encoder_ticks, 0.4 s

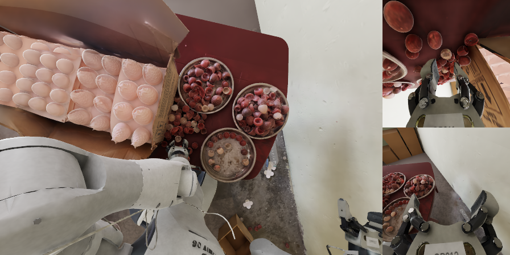R joints -80 -58 121 -130 -35 -8 79, 456 -350 297, 92 25 -29, 25 -97 -2, 126. L joints 141 73 -124 -136 52 -37 -36, 276 200 60, 23 25 -94, -37 92 15, 36. Camera 389 200 704, -3 -2 -100, 53 -85 0
1142,1393,3421,569,1653,1961,2952,126,3656,2880,641,503,2645,1624,1636,36

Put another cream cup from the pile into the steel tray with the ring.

1142,1393,3421,569,1653,1961,2952,126,3685,2895,663,522,2668,1647,1638,36
